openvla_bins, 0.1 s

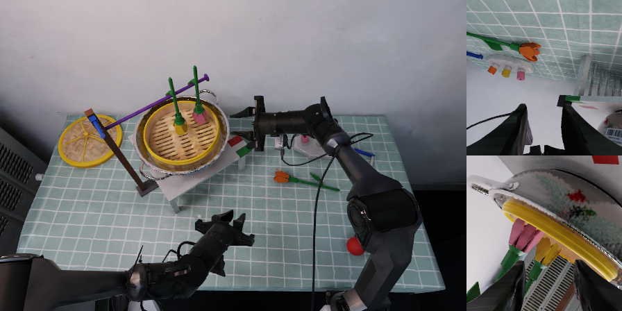R 9 -83 761, -86 -2 51, 2 100 8, 36. L 7 155 692, 41 -30 86, -91 -15 39, 26. Camera 849, 0 -50 -87

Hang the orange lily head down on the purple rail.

131 131 131 137 132 117 94 128 128 128 128 128 128 69
